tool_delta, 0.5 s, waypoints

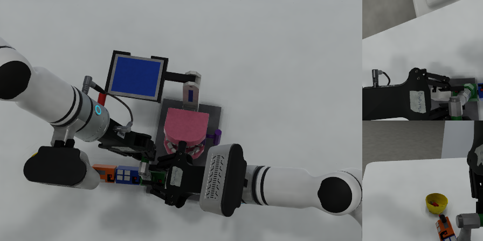R -49 910 220, -81 54 20, 21 -6 98, 16. L -59 858 243, 46 89 -6, -87 46 18, 11. Camera 1029, 0 94 33, 100 0 0

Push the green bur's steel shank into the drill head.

R500500501500500500513 L501500492500500500514
